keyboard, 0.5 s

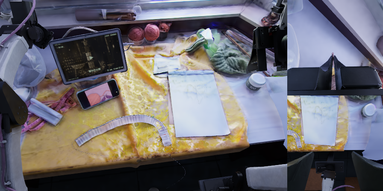R 335 400 319, -7 86 50, 99 2 12, 87. L -393 603 614, -24 66 71, 62 -46 63, 3. Camera 711, 2 87 49, 100 -2 0

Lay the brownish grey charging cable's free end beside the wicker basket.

L> d1 f3 w2 x3
